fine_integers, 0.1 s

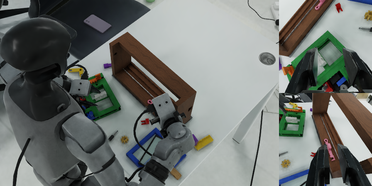R 261 -149 163, 43 78 -45, 90 -38 19, 16. L 176 54 83, 59 -54 -61, -80 -53 -30, 39. Camera -168 -475 1054, 40 38 -84, 69 -72 0
26104,-14857,16295,-18874,-14155,-13198,1569,17627,5376,8253,22640,-14365,13085,3911

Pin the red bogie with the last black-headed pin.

26804,-14172,14923,-19036,-14163,-13168,1584,16280,4115,8352,21565,-16138,11929,4020
